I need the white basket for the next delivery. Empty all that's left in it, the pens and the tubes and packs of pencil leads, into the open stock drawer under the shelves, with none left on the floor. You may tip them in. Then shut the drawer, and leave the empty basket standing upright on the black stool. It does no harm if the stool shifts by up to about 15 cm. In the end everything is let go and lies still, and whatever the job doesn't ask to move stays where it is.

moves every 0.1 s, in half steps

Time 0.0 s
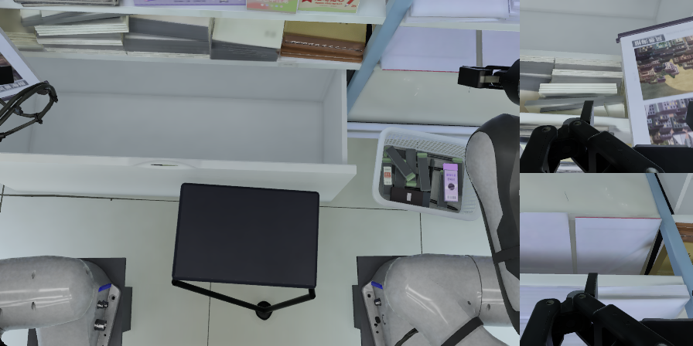C577 R604698340499587549400498500089e591654189 L395698337500588547400501498089e413653188

R506534502488510503475
R514566507478520507475
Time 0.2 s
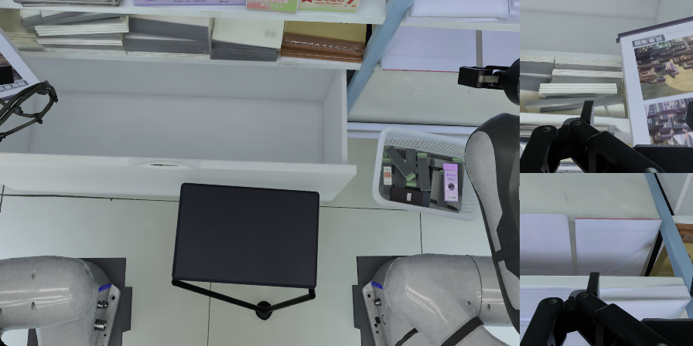C577 R604699340499588547400498501081e591653190 L395698337500588547400501498089e413653188

R524614507461534510478
R534648508451544514488
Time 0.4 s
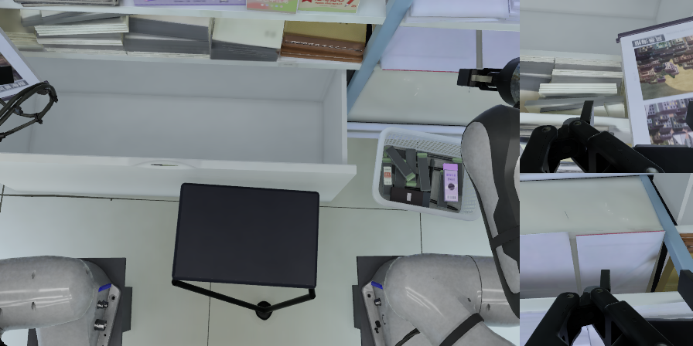C577 R605707340499592540401495509066e590648195 L395698337500588547400501498089e413653188

R540668506447550516500
R542676506447554518500
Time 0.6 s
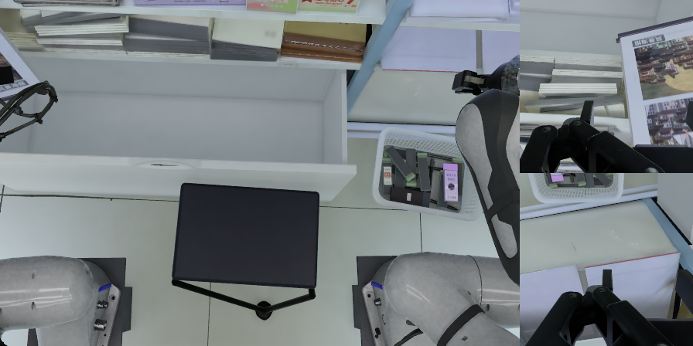C577 R607720339499596527403493522064e589641204 L395698337500588547400501498089e413653188

R540676506451554518500
R540676506455554520500
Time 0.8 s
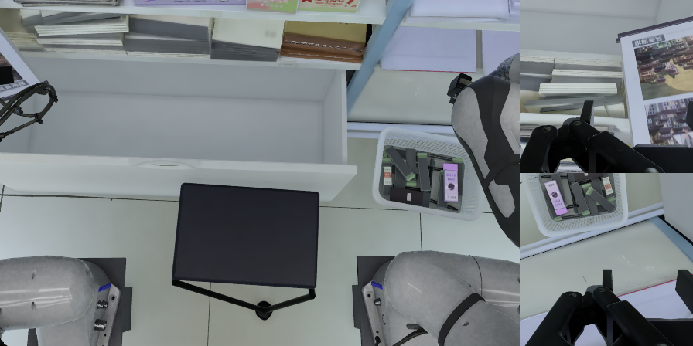C577 R610734338497599514407492535064e589634216 L395698337500588547400501498089e413653188

R536674504459554520500
R536674502463554522500
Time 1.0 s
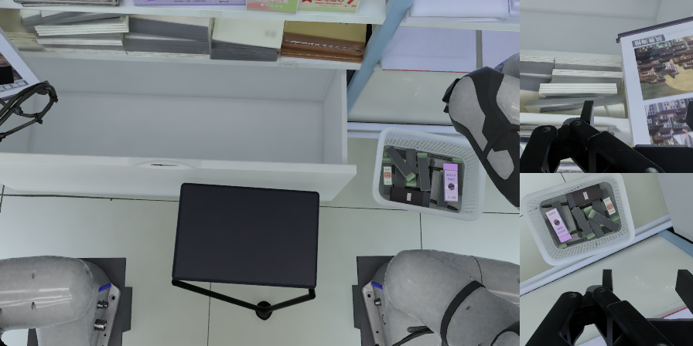C577 R611747337492600504412491548064e590629230 L395698337500588547400501498089e413653188

R536674498469554525500
R536676492473556525500
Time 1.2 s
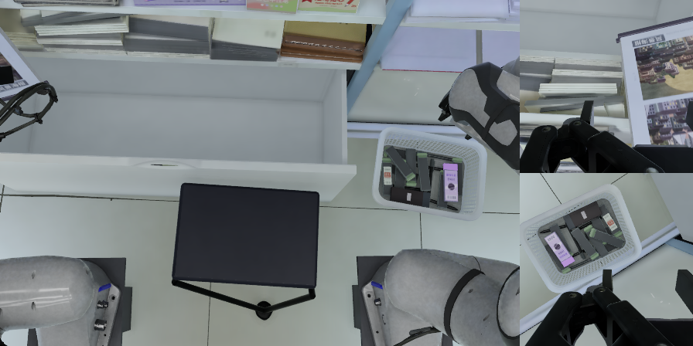C577 R613760335485599498420489559064e593627244 L395698337500588547400501498089e413653188

R535676486477558523500
R531678483481556523500
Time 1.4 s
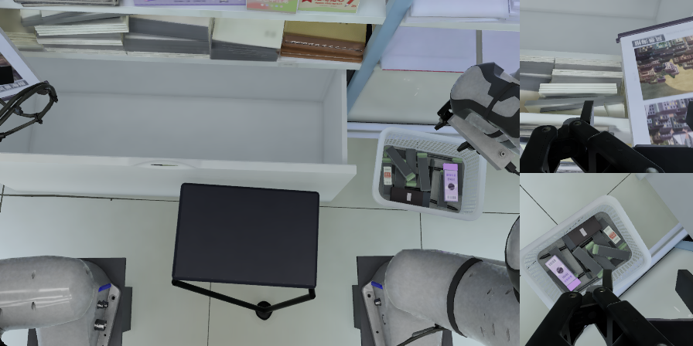C577 R614772333478597495432488572064e597627258 L395698337500588547400501498089e413653188

R529678479487556521500
R529680475491558520500
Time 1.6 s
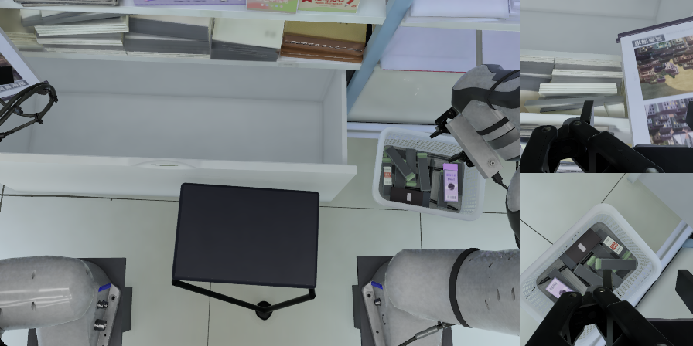C577 R615785331470595496445486582064e599629272 L395698337500588547400501498089e413653188

R530682467493562516500
R532682459495566514500
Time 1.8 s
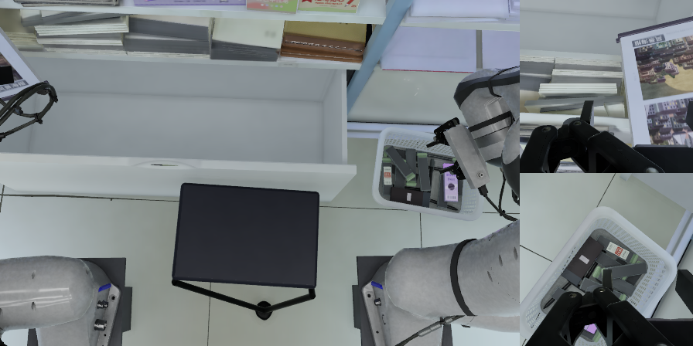C577 R616798327465594501461484591064e603635285 L395698337500588547400501498089e413653188

R530672449496570508500
R529662443496572502500
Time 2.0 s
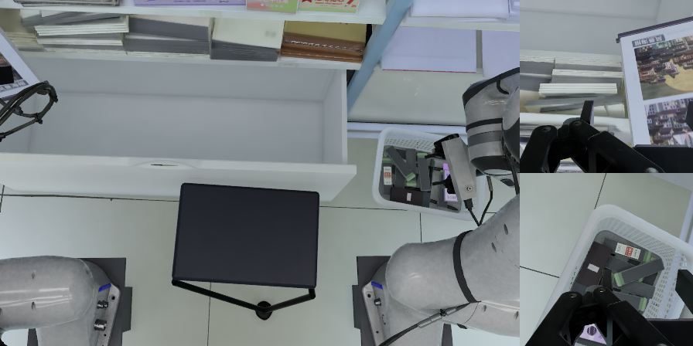C577 R617810323463593507480485597064e608642297 L395698337500588547400501498089e413653188

R525634437494566498500
R521608437492558494500
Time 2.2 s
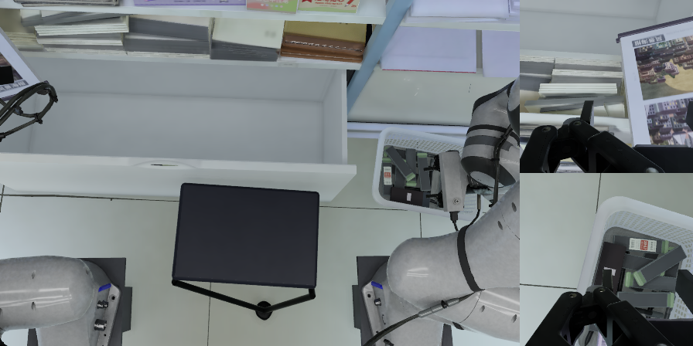C577 R618820317464593512497487599064e614650304 L395698337500588547400501498089e413653188

R517572445490546492500
R514546453488536491500
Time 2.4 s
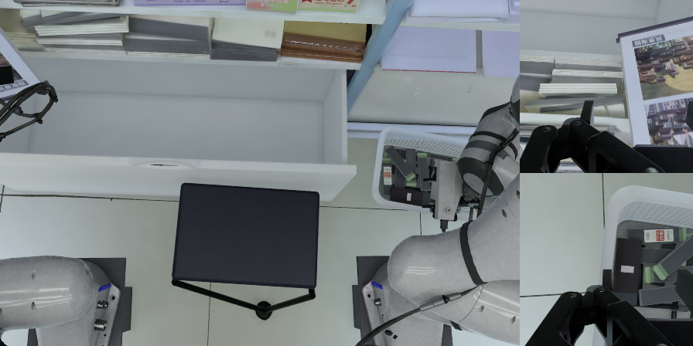C577 R619826312467593513510490599064e618655307 L395698337500588547400501498089e413653188

R511522474492522492500
R508508490496510494500
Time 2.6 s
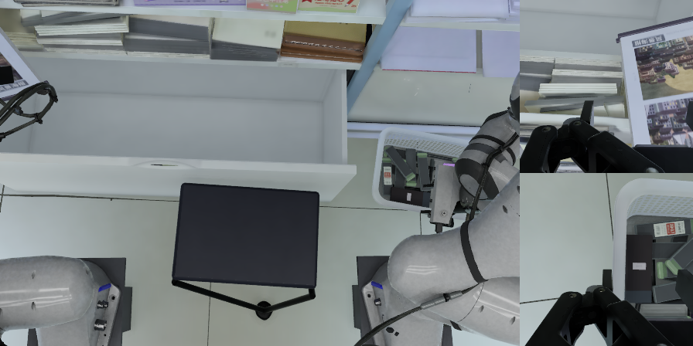C577 R619828309468594513515492598064e619657309 L395698337500588547400501498089e413653188

R510500500500504494500
R510496504
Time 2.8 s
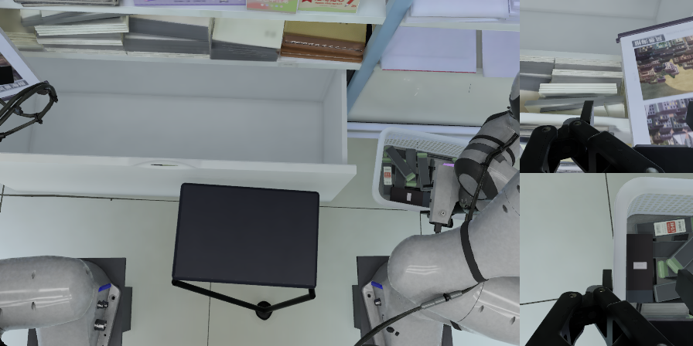C577 R619828309469594513517492598064e619657309 L395698337500588547400501498089e413653188

R508496502
R508496502
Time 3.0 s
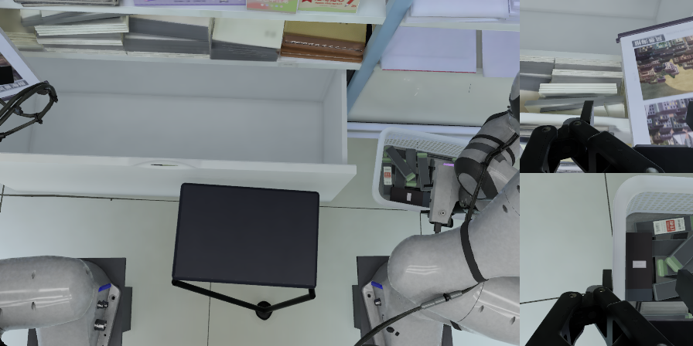C577 R619828309470594513517492598064e619657309 L395698337500588547400501498089e413653188

R506496502
R504496502
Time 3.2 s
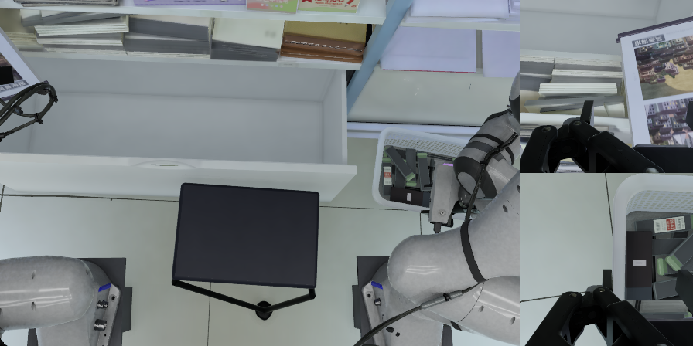C577 R620828309471595513516492598064e619657309 L395698337500588547400501498089e413653188

R504496500
R502496500
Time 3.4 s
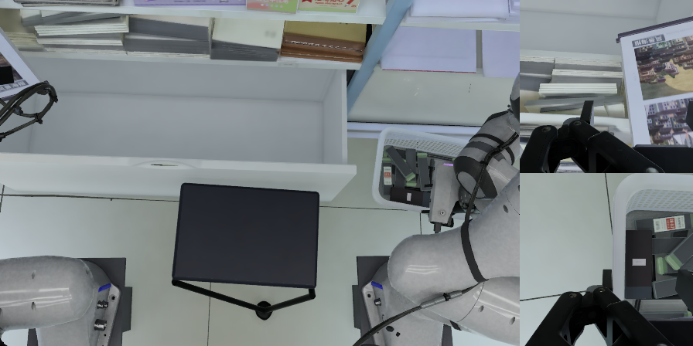C577 R620828309471595513516492598064e619657309 L395698337500588547400501498089e413653188

R502496500
R500496502
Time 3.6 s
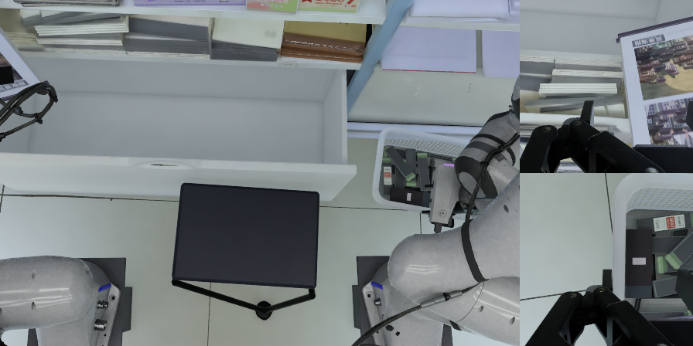C577 R620828309471595513516491598064e620657309 L395698337500588547400501498089e413653188

R500496502
R498496502
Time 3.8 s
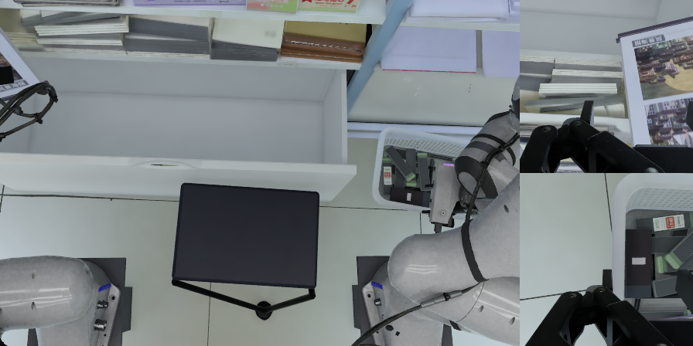C577 R620828309471595513516491598064e620657309 L395698337500588547400501498089e413653188

hold
hold
